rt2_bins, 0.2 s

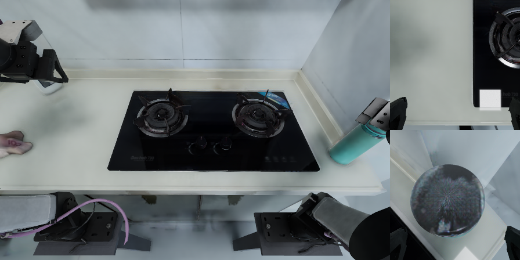R 210 -522 196, 48 -50 -72, -71 -70 1, 90. L 275 346 295, 46 0 -89, 0 -100 0, 90. Camera -63 -15 544, 60 0 -80, 0 -100 0

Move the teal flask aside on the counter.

0 131 125 122 128 128 128 0 128 128 128 128 128 128 0
